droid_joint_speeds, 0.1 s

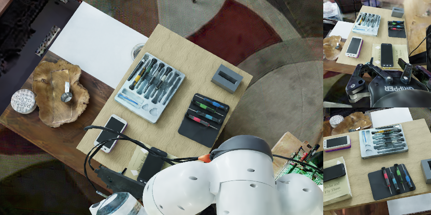R joints 7 31 32 -125 -62 114 -27, 439 189 358, 19 -62 -76, -95 -32 3, 88. Camera 331 192 1643, 16 -17 -97, -74 -68 0

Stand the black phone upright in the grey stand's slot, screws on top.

[0.01, -0.06, 0.02, -0.11, -0.01, 0.05, 0.05, 0.00]
